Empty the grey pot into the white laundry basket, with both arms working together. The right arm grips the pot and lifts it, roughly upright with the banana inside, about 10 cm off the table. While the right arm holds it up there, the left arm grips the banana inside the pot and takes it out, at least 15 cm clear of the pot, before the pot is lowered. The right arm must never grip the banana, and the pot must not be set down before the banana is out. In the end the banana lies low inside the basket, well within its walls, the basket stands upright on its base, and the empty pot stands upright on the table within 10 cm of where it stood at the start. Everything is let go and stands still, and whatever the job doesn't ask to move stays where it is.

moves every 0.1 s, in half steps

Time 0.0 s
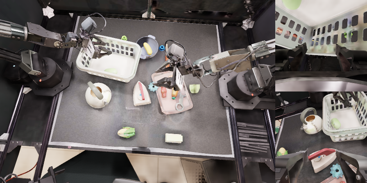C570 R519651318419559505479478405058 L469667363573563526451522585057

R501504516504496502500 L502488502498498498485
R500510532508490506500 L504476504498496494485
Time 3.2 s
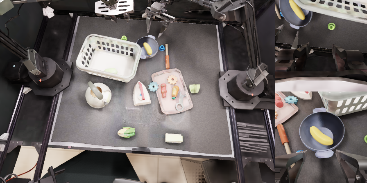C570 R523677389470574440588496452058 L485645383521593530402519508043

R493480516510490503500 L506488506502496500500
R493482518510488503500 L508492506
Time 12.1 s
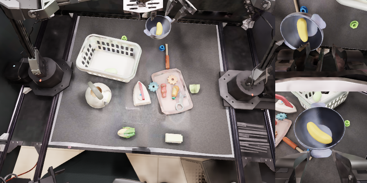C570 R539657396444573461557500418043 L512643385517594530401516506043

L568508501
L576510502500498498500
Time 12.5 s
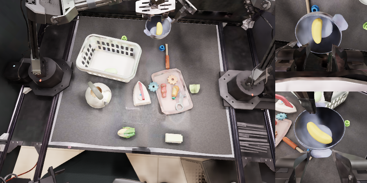C570 R539657396444573461557500418043 L524646386517594531402517504043

L544536504502498496500
L524538505
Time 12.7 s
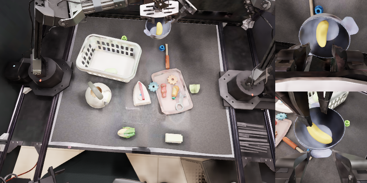C570 R539657396444573461557500418043 L527650386518593531402517504043

L514542505
L506546506
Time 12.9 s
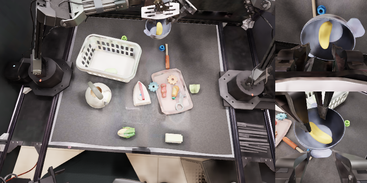C570 R539657396444573461557500418043 L530653387520593531402520504043

L500546506
L498540506
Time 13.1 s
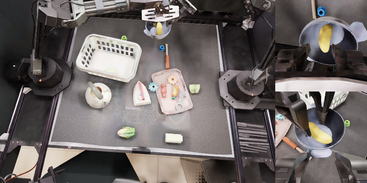C570 R539657396444573461557500418043 L530656387520593531402520504043

L496534508
L496528506
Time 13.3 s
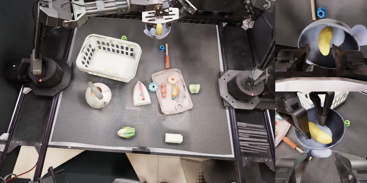C570 R539657396444573461557500418043 L531658387520593531402520504043

L494524508
L494524508
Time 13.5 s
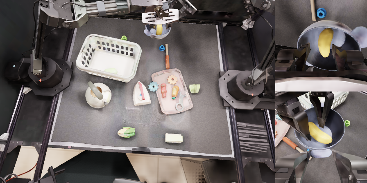C570 R539657396444573461557500418043 L531660387520593531402520505043

L494524508
L494524508
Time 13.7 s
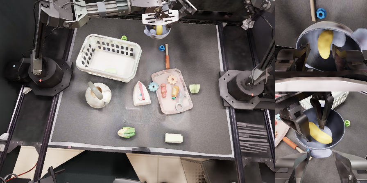C570 R539657396444573461557500418043 L531661387520593531402520505043

L494522508
L494516506
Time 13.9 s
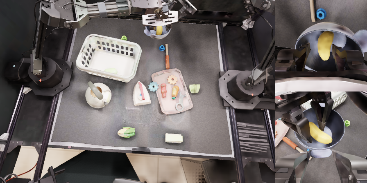C570 R539657396444573461557500418043 L531662387520593531402520505043

L492512506
L492508506
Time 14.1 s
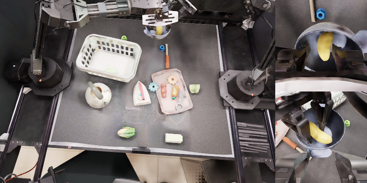C570 R539657396444573461557500418043 L531662387520593531402520504043

L492508506
L494506506498498502460
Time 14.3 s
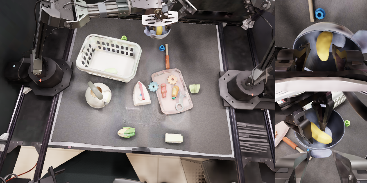C570 R539657396444573461557500418043 L530663388519593531402519504036

L496502504498500500460
L498502500500500500472
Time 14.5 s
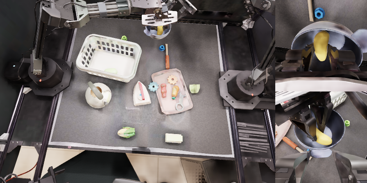C570 R539657396444573461557500418043 L530663388519593531402519504024

L500502498500500500476
L498500500500500500477
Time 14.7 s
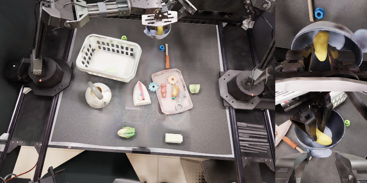C570 R539657396444573461557500418043 L530664388519593531402519504023

L500500498500500502477
hold
hold
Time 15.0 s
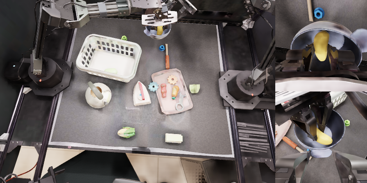C570 R539657396444573461557500418043 L530664388519593531402519504023

hold
hold
